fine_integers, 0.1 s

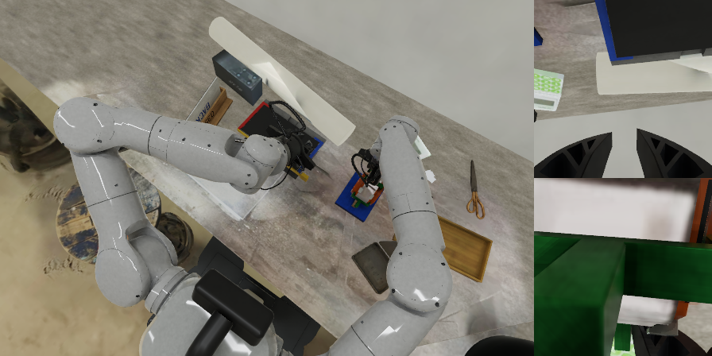R 599 -123 101, 18 -13 -97, 1 99 -13, 10. L 476 101 250, 73 -9 -67, 16 99 5, 27. Camera 119 -26 954, 28 20 -94, 57 -82 0
59874,-12264,10058,-33,29509,-1899,1035,47627,10064,24955,2076,22996,-263,2651

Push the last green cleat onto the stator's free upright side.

59558,-12193,10075,-61,29511,-1907,0,47627,10080,24949,2060,22996,-273,2646
